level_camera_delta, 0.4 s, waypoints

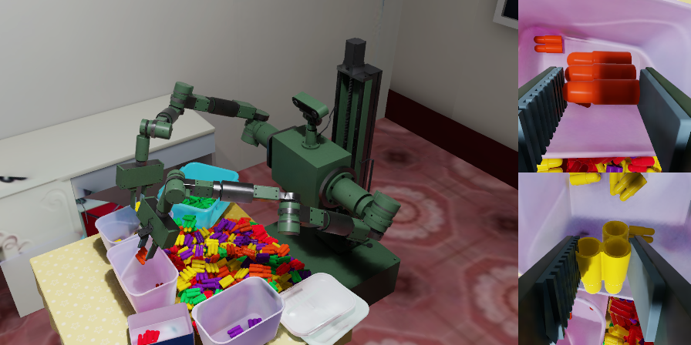R -418 1104 1424, -17 97 -18, 75 25 62, 28. L -348 1105 1194, -40 91 -5, -61 -23 76, 42. Base. Camera 1306, 0 56 83, 100 0 0

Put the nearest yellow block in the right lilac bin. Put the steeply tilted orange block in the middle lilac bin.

R496506499500501501486 L481575501498504500486 B500500500
